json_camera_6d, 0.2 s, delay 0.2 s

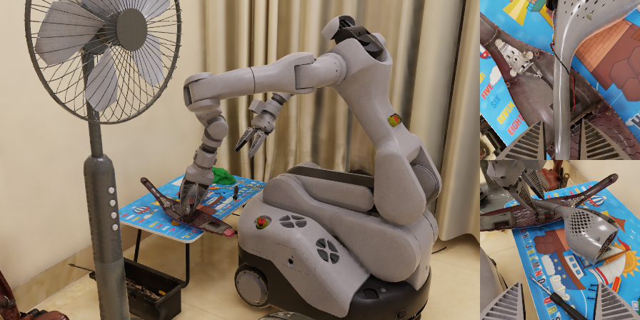R 17 -36 2073, -54 83 -11, -59 -28 76, 79. L -193 168 1892, -34 86 39, 93 24 28, 39. Camera 875, 0 -94 -34
{"right": {"position": [0.017, -0.036, 2.073], "rotation": [-0.600, -0.479, -0.641, -0.588, -0.280, 0.759], "gripper": 0.079}, "left": {"position": [-0.193, 0.168, 1.892], "rotation": [-0.148, -0.454, 0.879, 0.930, 0.240, 0.280], "gripper": 0.039}}

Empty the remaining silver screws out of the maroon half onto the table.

{"right": {"position": [0.017, -0.036, 2.073], "rotation": [-0.600, -0.479, -0.641, -0.588, -0.280, 0.759], "gripper": 0.080}, "left": {"position": [-0.196, 0.176, 1.896], "rotation": [-0.148, -0.455, 0.878, 0.929, 0.240, 0.281], "gripper": 0.037}}
